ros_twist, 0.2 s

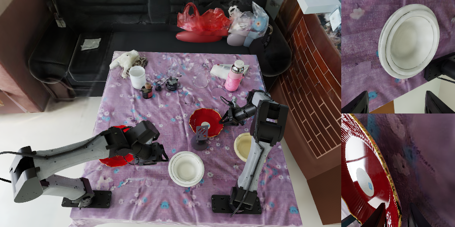R 392 -295 24, -2 67 -74, -1 -74 -67, 22. L 129 7 161, 0 -56 -83, 1 -83 56, 55. Camera -155 -43 948, 54 2 -84, 4 -100 0

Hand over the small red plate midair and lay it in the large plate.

right_twist: {linear: {x: 0.001, y: 0.002, z: 0.003}, angular: {x: 0.00, y: 0.00, z: 0.00}}
right_gripper: {position: 0.000}
left_twist: {linear: {x: 0.000, y: 0.000, z: 0.000}, angular: {x: 0.00, y: 0.00, z: 0.00}}
left_gripper: {position: 0.056}
